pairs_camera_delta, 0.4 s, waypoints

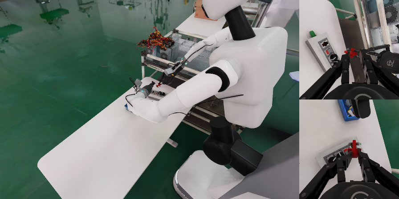R 94 -137 1284, -65 59 49, -55 -80 25, 13. L 29 -124 1224, 30 -35 89, 49 -75 -45, 23. Camera 997, 0 -70 -71

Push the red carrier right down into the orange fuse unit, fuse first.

R: position x=-22 y=+1 z=+10 rotation rx=+20.7 ry=-11.4 rz=-13.7 grip=-13 | L: position x=-14 y=-3 z=-14 rotation rx=+0.4 ry=-0.2 rz=-0.5 grip=-1
